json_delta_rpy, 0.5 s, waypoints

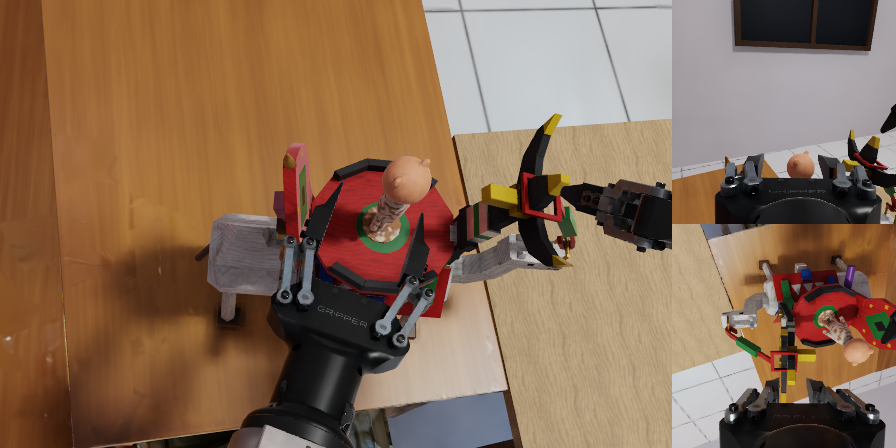R 491 -58 380, 52 20 -83, 9 95 29, 30. L 489 97 366, 90 -38 -22, -39 -92 2, 60. Camera 294 213 872, 34 -16 -93, -6 -99 14

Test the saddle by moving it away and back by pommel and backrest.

{"right": {"position": {"x": 0.4, "y": -0.2, "z": 0.3}, "rotation": {"roll": -0.1, "pitch": 0.0, "yaw": -0.1}}, "left": {"position": {"x": -26.4, "y": 53.3, "z": -84.1}, "rotation": {"roll": -12.9, "pitch": -7.5, "yaw": 17.5}, "grip": 0.29}}
